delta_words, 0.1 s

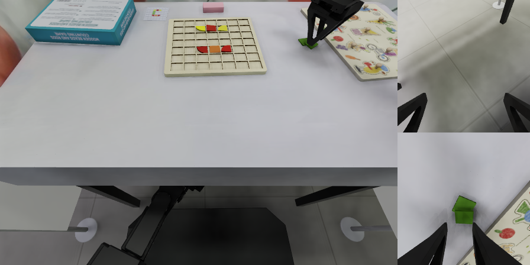R 271 247 393, 0 100 0, 80 0 59, 33. L -19 651 227, 37 63 68, 83 12 -55, 99. Base. Camera 274, -1 87 49, 100 1 0

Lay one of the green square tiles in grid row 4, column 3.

R right 2 away 1 tipaway 0 close 1 L right 0 B500500500
